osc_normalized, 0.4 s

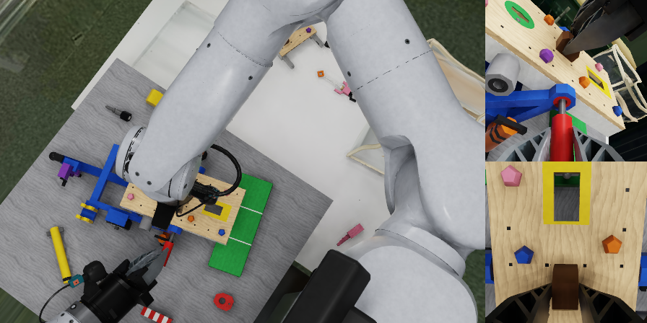R 309 -61 257, -1 1 -100, -25 97 2, 16. L 278 37 237, -13 -93 -35, -68 -18 71, 15. Camera 124 22 1240, 13 -19 -97, -83 -56 0

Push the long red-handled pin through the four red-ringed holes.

[0.000, 0.000, 0.000, 0.000, 0.000, 0.000, 1.00, 0.009, -0.044, 0.000, 0.000, 0.000, 0.000, 1.00]
